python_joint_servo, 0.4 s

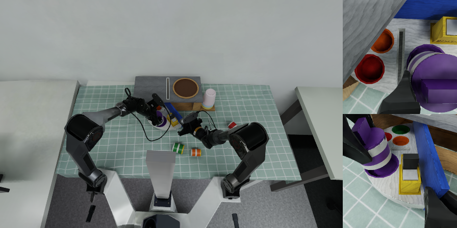R joints 33 98 -24 -7 -38 2, 309 -86 68, 67 49 -55, 59 -81 0, 8. L joints -30 102 -63 -17 34 32, 326 56 79, 23 -33 -91, -79 -61 2, 68. Camera -162 -24 914, 52 0 -85, 3 -100 2
right.servo_j([0.575, 1.709, -0.415, -0.114, -0.656, 0.036])
right.gripper.move(0.008)
left.servo_j([-0.527, 1.779, -1.101, -0.298, 0.587, 0.556])
left.gripper.move(0.068)

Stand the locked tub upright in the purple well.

right.servo_j([0.571, 1.717, -0.426, -0.123, -0.669, 0.042])
right.gripper.move(0.003)
left.servo_j([-0.548, 1.798, -1.116, -0.310, 0.554, 0.575])
left.gripper.move(0.027)
